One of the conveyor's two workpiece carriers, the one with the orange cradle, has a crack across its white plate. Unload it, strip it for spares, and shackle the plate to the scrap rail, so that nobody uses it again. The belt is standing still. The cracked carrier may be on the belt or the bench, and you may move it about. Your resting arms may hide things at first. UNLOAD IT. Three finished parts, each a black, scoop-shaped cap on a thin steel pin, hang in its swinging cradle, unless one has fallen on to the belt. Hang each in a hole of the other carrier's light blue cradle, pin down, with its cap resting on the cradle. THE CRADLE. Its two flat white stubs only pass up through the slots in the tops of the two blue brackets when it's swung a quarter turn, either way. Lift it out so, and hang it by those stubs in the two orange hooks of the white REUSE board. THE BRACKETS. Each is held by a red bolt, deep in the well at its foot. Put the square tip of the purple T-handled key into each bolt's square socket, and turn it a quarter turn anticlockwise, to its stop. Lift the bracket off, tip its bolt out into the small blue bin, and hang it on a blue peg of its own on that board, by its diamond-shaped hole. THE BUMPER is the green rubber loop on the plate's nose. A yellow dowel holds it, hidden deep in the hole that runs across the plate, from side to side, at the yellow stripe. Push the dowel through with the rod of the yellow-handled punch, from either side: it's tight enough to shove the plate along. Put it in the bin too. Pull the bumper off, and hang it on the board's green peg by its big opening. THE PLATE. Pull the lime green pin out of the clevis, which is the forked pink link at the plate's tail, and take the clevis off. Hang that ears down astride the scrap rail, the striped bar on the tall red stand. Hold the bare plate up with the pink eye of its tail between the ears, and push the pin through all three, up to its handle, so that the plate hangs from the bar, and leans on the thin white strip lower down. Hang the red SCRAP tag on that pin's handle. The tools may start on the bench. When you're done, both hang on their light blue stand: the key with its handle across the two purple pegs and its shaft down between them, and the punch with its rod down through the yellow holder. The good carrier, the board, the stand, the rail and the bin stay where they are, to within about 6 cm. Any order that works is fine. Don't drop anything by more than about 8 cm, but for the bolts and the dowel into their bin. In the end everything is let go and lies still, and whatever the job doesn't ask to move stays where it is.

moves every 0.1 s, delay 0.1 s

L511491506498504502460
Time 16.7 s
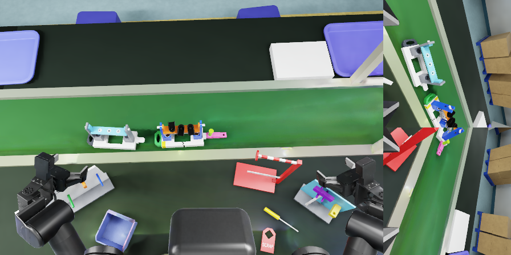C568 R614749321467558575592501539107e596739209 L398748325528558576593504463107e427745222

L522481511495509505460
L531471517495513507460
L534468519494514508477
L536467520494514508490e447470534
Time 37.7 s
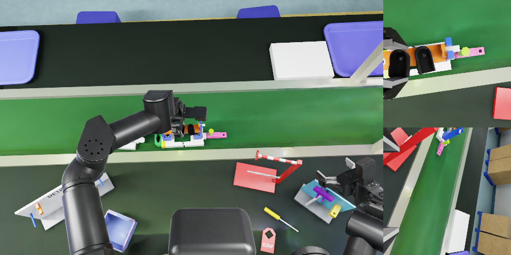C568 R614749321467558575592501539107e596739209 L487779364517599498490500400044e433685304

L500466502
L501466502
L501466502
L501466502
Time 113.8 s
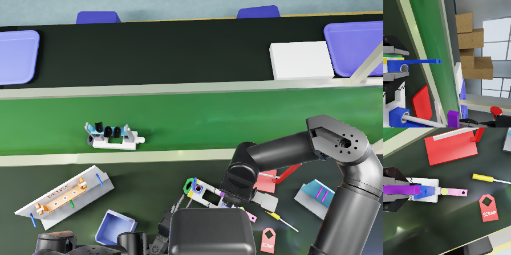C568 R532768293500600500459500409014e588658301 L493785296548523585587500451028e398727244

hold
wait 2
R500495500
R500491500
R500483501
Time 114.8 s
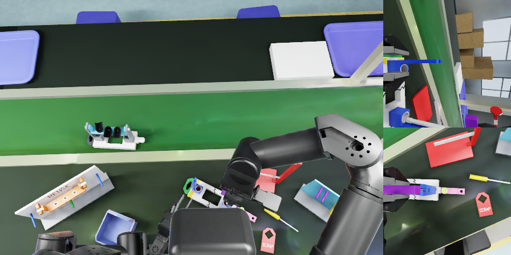C568 R532757293501600499458499409014e590651298 L493785296548523585587500451028e398727244

R499493503
hold
hold
R496501504e496501502
R483504516500502499490e480503508
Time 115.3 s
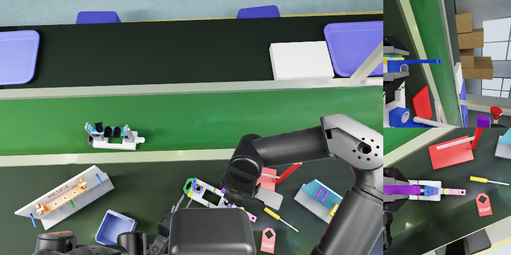C568 R532753294500600500458500409014e588648297 L493785296548523585587500451028e398727244

R465507527501503499490e460507515
R450509530501503500490e448511517
R443510526500503500490e444514514
R446509518499502501490e450514509
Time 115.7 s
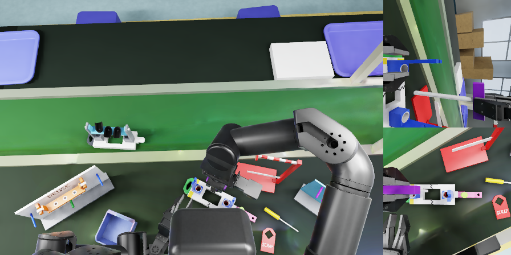C568 R517756305501600501454501411014e575650301 L493785296548523585587500451028e398727244

R462506509e467510504
R484502503e487504501
R496501500
hold
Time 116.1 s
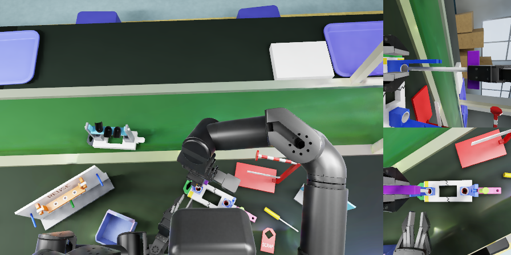C568 R505758308501600500453500412014e562654303 L493785296548523585587500451028e398727244

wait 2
R499505499
R500509499
R501510498500501500490e508518504
R501507499e510520504
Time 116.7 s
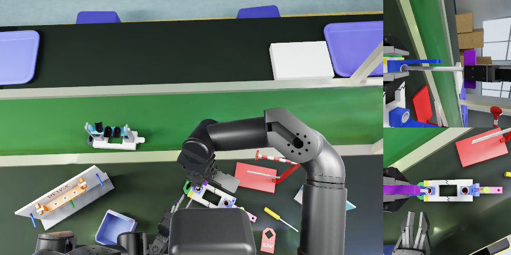C568 R505760308501600500453501412014e562655304 L493785296548523585587500451028e398727244

R499506498
R499505500
R501505501
R500505501e507517502
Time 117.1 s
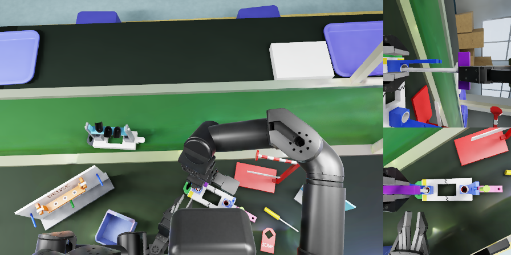C568 R505762307501600500452500412014e564661305 L493785296548523585587500451028e398727244

R500505501e508520503
R499505499
R500503500
hold
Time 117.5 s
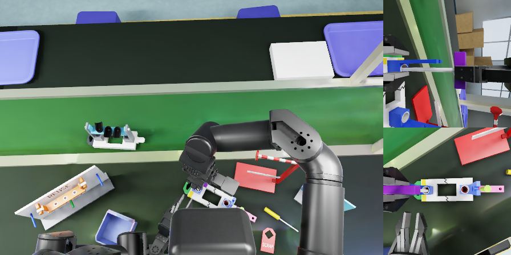C568 R505764307501600500452500412014e566666306 L493785296548523585587500451028e398727244

hold
hold
R500502501
R500504501
R500505500
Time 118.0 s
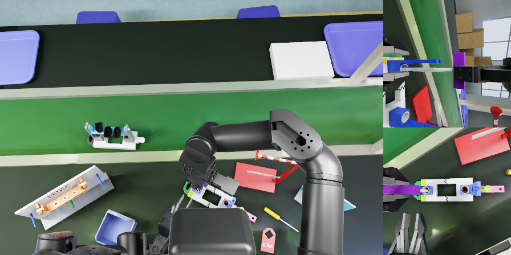C568 R505765308501600500452500412014e566667306 L493785296548523585587500451028e398727244

R500505500e505514501
R500505500e506516501
R499505498
R500505499
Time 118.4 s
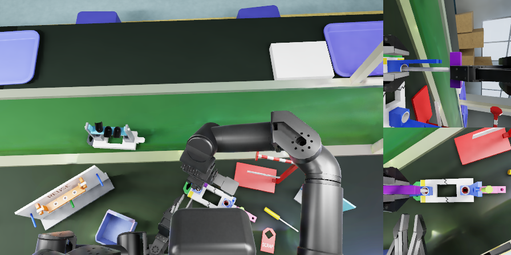C568 R505766308501600500452500412014e567671306 L493785296548523585587500451028e398727244

R500505500
R500503500
Re503507500
Re503506500
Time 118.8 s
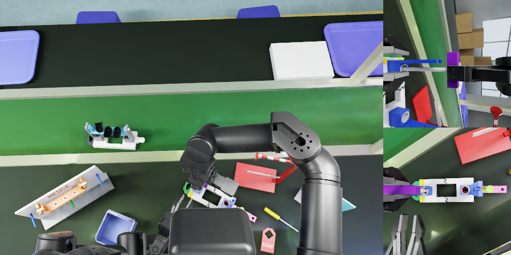C568 R505768308501600500452501412014e567672306 L493785296548523585587500451028e398727244

hold
hold
hold
R500500500500493500490
R500499500500487500490
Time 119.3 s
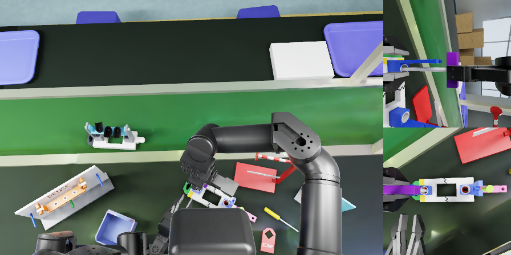C568 R505768308501600500454500411014e567673306 L493785296548523585587500451028e398727244

R499499499500484500490
R498499499500482500490
R498499499500481500490e496508500
R498499499500481501490e497506500
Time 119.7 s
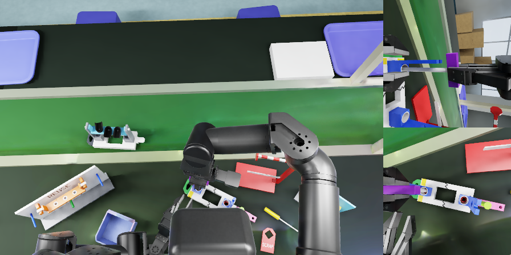C568 R505768308501600500477501403014e565674306 L493785296548523585587500451028e398727244

R498500498499486501490
R499499497500490500490
R499500498500491500490
R498500498499490500490e496489500
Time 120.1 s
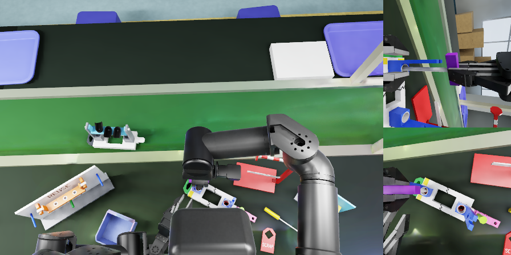C568 R505768309500600501498501400014e565674306 L493785296548523585587500451028e398727244

R498499497499490500490e496485500
R501499499501490500490
R501500499501491500490
R500500499500491500490
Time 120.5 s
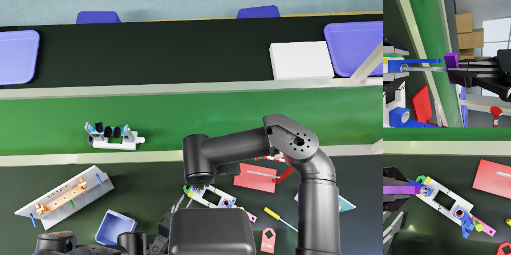C568 R505768308500600500510500401014e564671306 L493785296548523585587500451028e398727244

R500499499500487500490
R500499499500483499490
R500499499500481499490
R501500499500481500490
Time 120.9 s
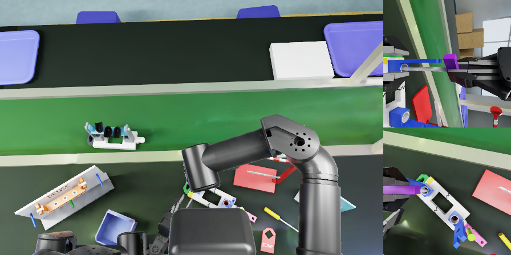C568 R505768309500600500530500405014e564667306 L493785296548523585587500451028e398727244

R501500499500482500490
R501500499500482499490
R502499500500481499490e505494499
R502500500500481500490e508496499
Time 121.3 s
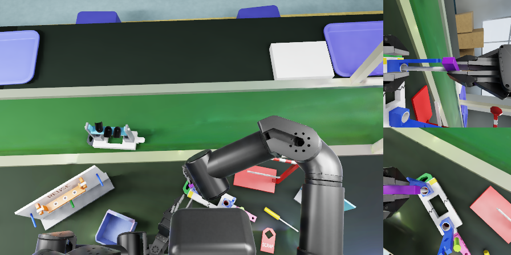C568 R504767309500600501559500419014e564661305 L493785296548523585587500451028e398727244

R502501499500483500490
R502500499500483499490
R501500500500482499490
R502500500500482500490e508499499
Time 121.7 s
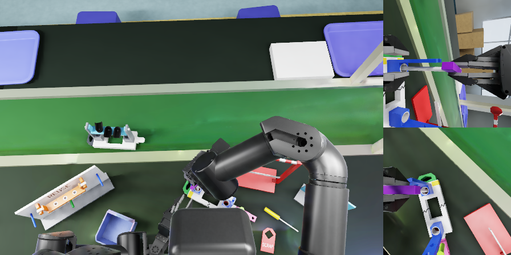C568 R504767309500600500576500435014e566658305 L493785296548523585587500451028e398727244

R502500500500482500490e511503500
R501501499500483500490
R501501499500483499490
R502500500500484499490
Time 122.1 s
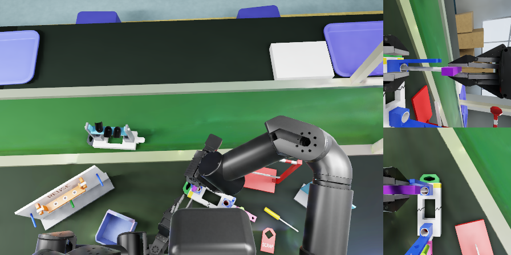C568 R504767309499600501591501457014e568657304 L493785296548523585587500451028e398727244

R502501500500491499490e506504500
Re507507501
R500501498499504501490
R500500499499508500490
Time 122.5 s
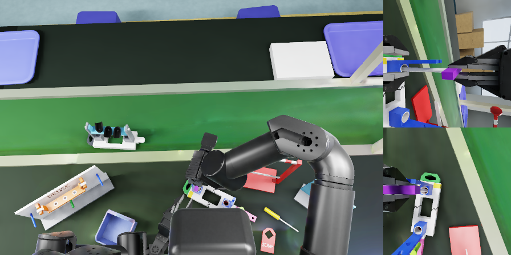C568 R505768309500600501594500466014e570658304 L493785296548523585587500451028e398727244

R500500499500510500490
R499500498500509500490e507514502
R499501498500505500490e507513502
R499501498
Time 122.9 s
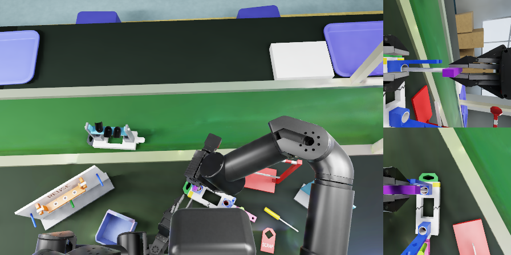C568 R505768309501600501589500455014e571661305 L493785296548523585587500451028e398727244

hold
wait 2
R500496499
R500491499
R500482500
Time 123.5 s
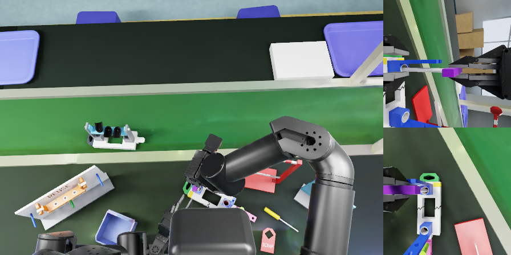C568 R505767309500600501589500455014e572661305 L493785296548523585587500451028e398727244

R500476501e511491497
R499470502e513489496
R499467501
R499479501
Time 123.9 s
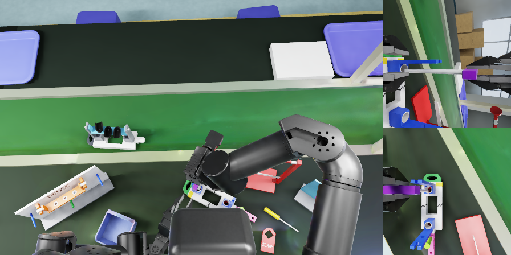C568 R505755308501600500589499455014e575657304 L493785296548523585587500451028e398727244

R499492502
hold
hold
R502499499499501501490e505502499
R506497498498506504490e517506498
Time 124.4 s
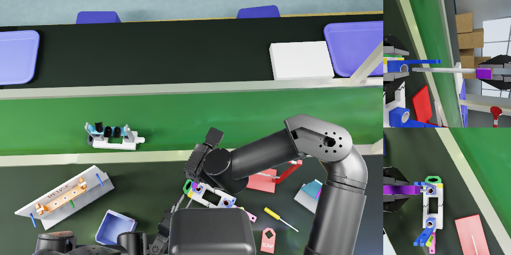C568 R505753309500600501589500454014e579656302 L493785296548523585587500451028e398727244

R512495496497513507490e532513495
R520494495496518509490e545519490
R529494493495522511490e554524484
R538494493496526510490e560526475
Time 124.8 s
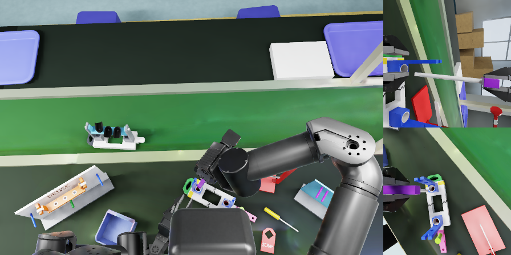C568 R512751308490599497577506437014e591661299 L493785296548523585587500451028e398727244

R547495491496527508490e560527468
R552497488497527506490e557525461
R556500486498527503490e551522456
R554502484499523500490e542518456
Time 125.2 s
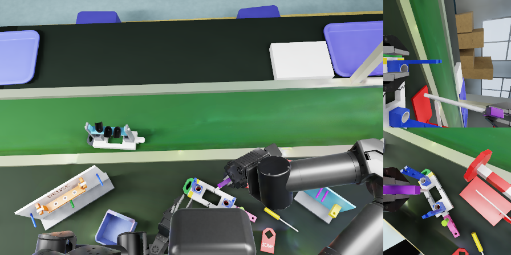C568 R535749304479598500541509409014e616671284 L493785296548523585587500451028e398727244

R548502483499519499490e533513459
R538502485499515498490e524508467
R523501491500509498490e513504480
R508500496e505502492
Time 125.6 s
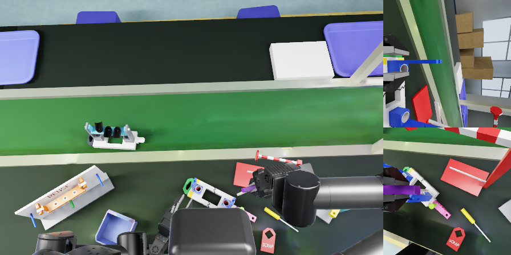C568 R550750299482598503522507403014e627675272 L493785296548523585587500451028e398727244

hold
hold
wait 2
R509505502498506501490e505503492
R536516505494520501490e515508472
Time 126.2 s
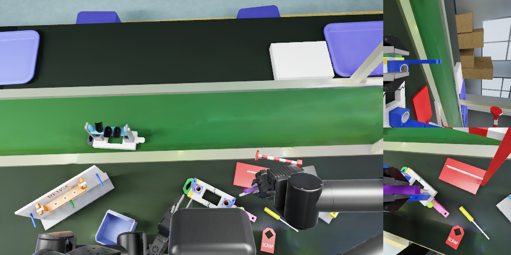C568 R553750298482598503518506402014e630676266 L493785296548523585587500451028e398727244

R572529503489536499490e523510449
R603538489485546496490e524505433
R617537471485548492490e519495429
R608527460487542490490e511487440
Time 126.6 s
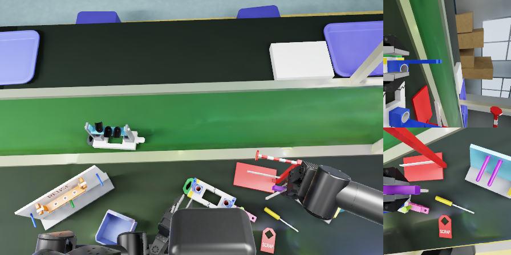C568 R584762297486599497468492406014e637678250 L493785296548523585587500451028e398727244

R573513467491527493490e505488461
R530504485496510497490e501494484
R506501497
hold
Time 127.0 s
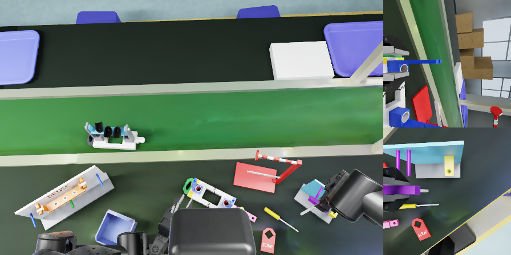C568 R609767287492599490439487422014e640675235 L493785296548523585587500451028e398727244

hold
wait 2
R504501508
R510501515
R513502518
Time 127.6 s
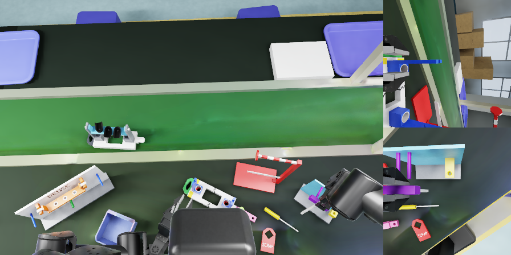C568 R610767289492599490439487422014e640675235 L493785296548523585587500451028e398727244

R514502518
R510504514
R507506509
R503506503
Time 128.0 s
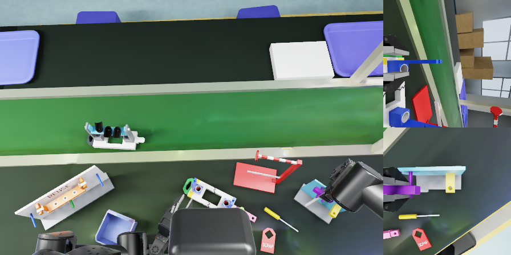C568 R615768296492599490439487422014e639676238 L493785296548523585587500451028e398727244

R501506500
R500504499
hold
R500501499500500500515
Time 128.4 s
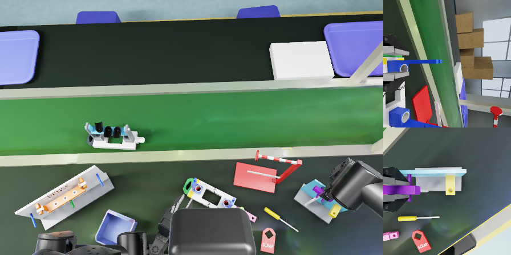C568 R615769296492599490439487422014e639677239 L493785296548523585587500451028e398727244

R500501499500500500515
R500501499500500500512
hold
hold
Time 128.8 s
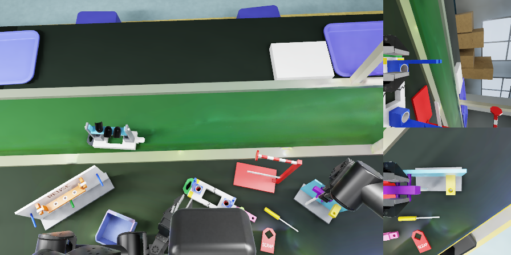C568 R615769296492599490439487422027e639677239 L493785296548523585587500451028e398727244

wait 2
R501489501
R502478502
R503472506
R503471506
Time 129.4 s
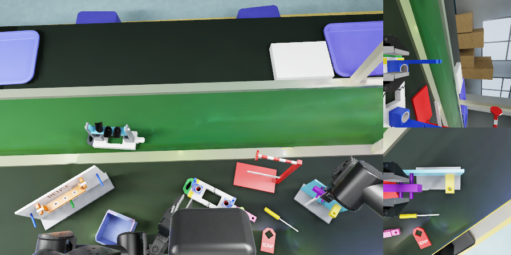C568 R615764296492599489439486422027e639676238 L493785296548523585587500451028e398727244

R502482504
R501493503
R500498501
hold
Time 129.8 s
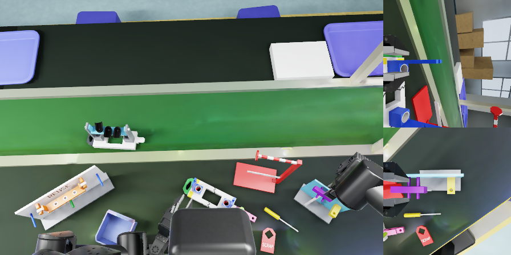C568 R616759297492599490439487422027e640675237 L493785296548523585587500451028e397727244

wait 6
L500502503499506502520
L501504505499513504520
L499503509499515505513
L499503510499516506500
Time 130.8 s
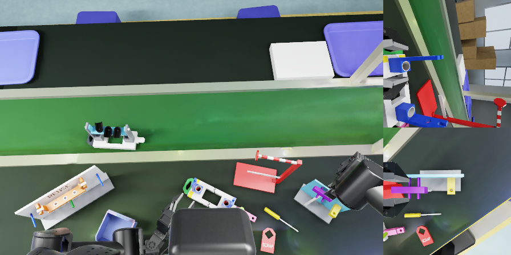C568 R616758297492599490439487422027e640675237 L494787297559528576578502438047e394723246

L499503511500517506500
L499503511500516505500
L498503511500516505500
L498504511499517506500
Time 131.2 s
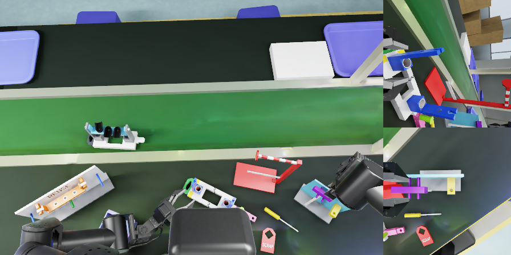C568 R616758297492599490439487422027e640675237 L495788299573533560562505422047e391717251

L498504512499516506500
L499503513500516505500
L499504512500516505500
L499504513500516506500
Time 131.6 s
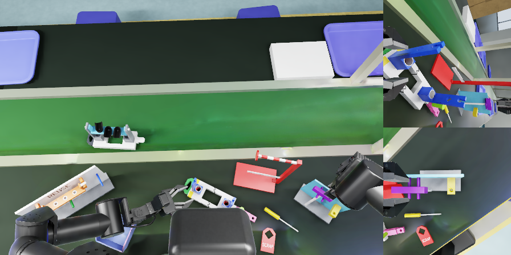C568 R616758297492599490439487422027e640675237 L495790302583540538539507408047e390713256

L500503512500516505500
L501502513500516505500
L501503513500516505500
L501502513500516505500
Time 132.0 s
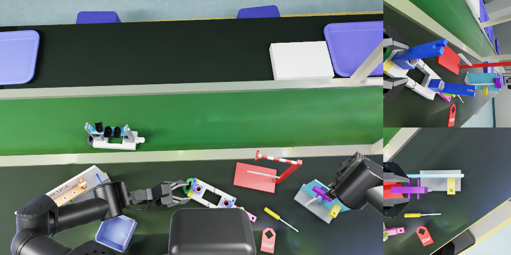C568 R616758297492599490439487422027e640675237 L495793305587548513511507401047e392711263

L501503513500517505500
L502503513500517505500
L502503512500516505500
L502503511500516504500
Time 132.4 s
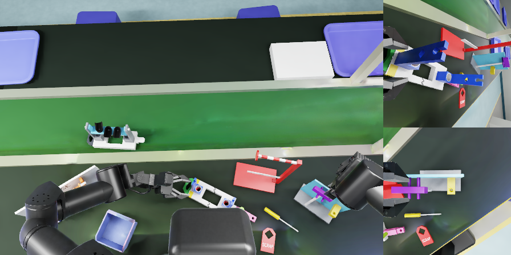C568 R616758297492599490439487422027e640675237 L494794308584554493488505401047e397712270

L502502508500510502500
L502502507500508503500
L501503504500510503500
L502502508500510503500
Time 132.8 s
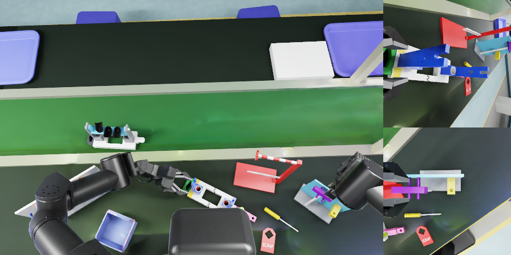C568 R616758297492599490439487422027e640675237 L494795310579558478472503404047e402712276

L501502505500506502500
L502501505500506502500
L500503503499509503500
L502502506500510502500
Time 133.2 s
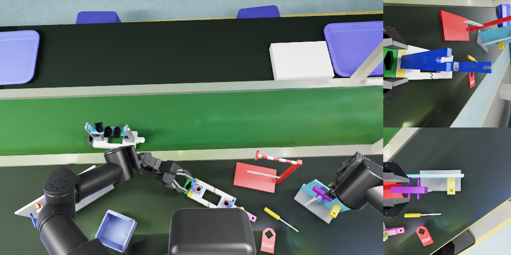C568 R616758297492599490439487422027e640675237 L494796312573560469461500408047e407713280

L502501504500506501500
L502501503
hold
hold
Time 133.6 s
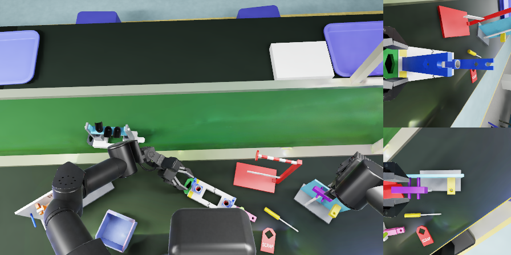C568 R616758297492599490439487422027e640675237 L495797313570561464454500411047e411714283

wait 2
L510508494
L519516489
L521518486
L518517487
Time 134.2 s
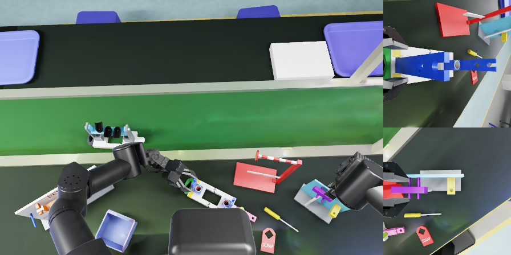C568 R616758297492599490439487422027e640675237 L500800311570561464454500411047e414716283

L511512492
L506507495
L502503499
hold
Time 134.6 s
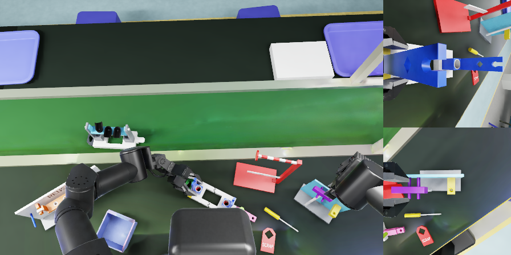C568 R616758297492599490439487422027e640675237 L504804308570561464454500411047e417719283

L500501499500500500460
L500501499500500500460
L500501500500500500465
L500501500500500500472
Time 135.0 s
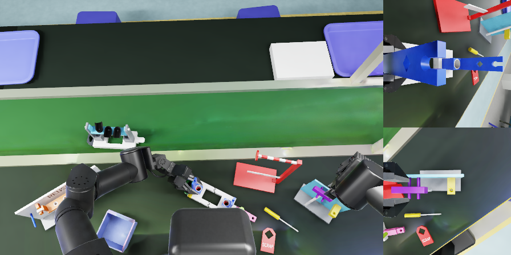C568 R616758297492599490439487422027e640675237 L504804308570561463454500411029e417719283

L500501500500500500472
L500500500500500500472
L500493500
L499486500
L500474500
